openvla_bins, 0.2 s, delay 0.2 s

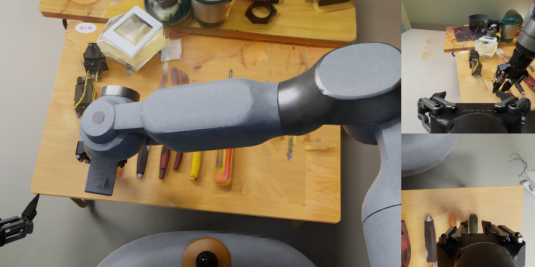R -205 58 1002, -26 22 94, -96 -19 -22, 28. L -322 90 846, 19 -56 81, 97 25 -6, 102. Camera 979, 0 -34 -94

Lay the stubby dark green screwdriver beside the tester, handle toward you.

135 125 111 128 128 128 70 128 128 128 128 128 128 255
